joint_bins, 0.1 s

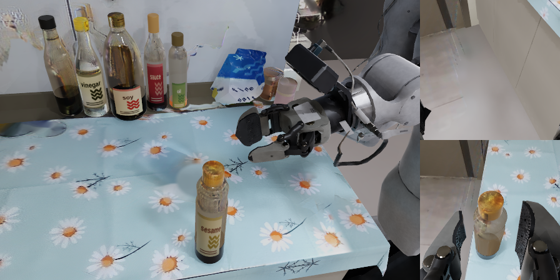R joints -57 -106 43 -107 -121 33 73, 490 68 240, 96 9 -26, 9 -100 -1, 48. L joints 95 -73 -148 -117 14 -50 -71, 356 451 180, 90 -36 -25, -37 -93 2, 121. Camera 633 402 546, -19 -74 -65, -98 20 6

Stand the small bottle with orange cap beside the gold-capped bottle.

129 127 129 135 128 132 123 132 128 128 128 128 128 128 128 255
